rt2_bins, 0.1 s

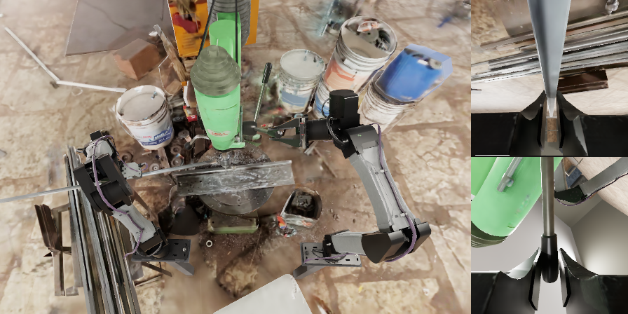R 229 -69 437, 9 97 -23, -75 -8 -66, 22. L 252 570 67, -7 26 -96, -98 -20 2, 12. Camera -182 15 1000, 51 3 -86, 3 -100 -2

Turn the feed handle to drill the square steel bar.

0 128 128 128 128 128 128 232 128 128 128 127 128 128 255
